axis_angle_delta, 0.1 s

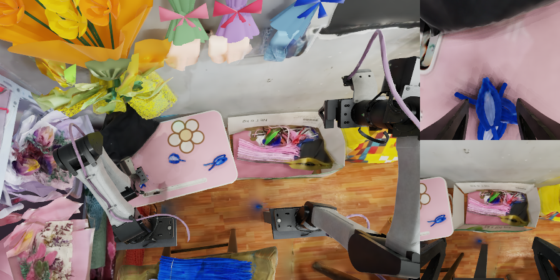R 281 -318 492, 46 0 -89, 2 -100 0, 90. L 220 374 35, 40 18 -90, 42 -91 0, 49. Camera 59 36 1029, 29 -1 -96, -6 -100 -1

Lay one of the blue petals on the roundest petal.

left position: -0.3 0.0 -0.9; rotation: -0.24 0.75 0.61 0.6; gripper: 4.7
